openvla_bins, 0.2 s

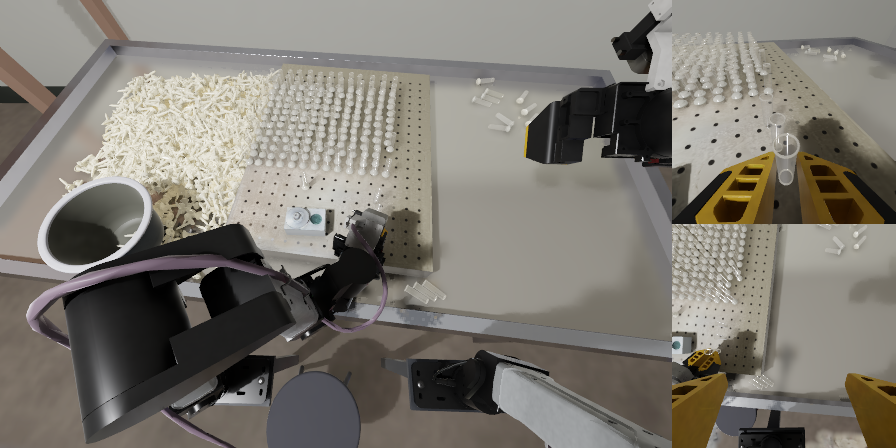R 288 -93 307, 3 -8 100, 100 3 -3, 94. L 77 6 550, 44 -65 62, 89 37 -25, 14. Camera 608, -1 -43 -90

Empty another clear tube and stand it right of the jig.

128 128 128 128 128 128 255 129 130 132 129 127 128 21
